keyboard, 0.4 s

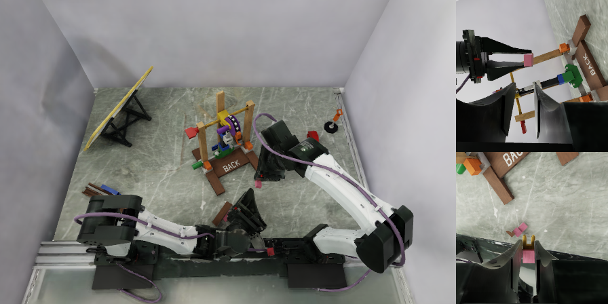R 111 787 384, -29 89 36, 94 33 -5, 17. L 75 783 314, 58 20 79, -35 94 2, 27. Camera 963, 1 86 51, 100 -1 0

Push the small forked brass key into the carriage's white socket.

R> x17
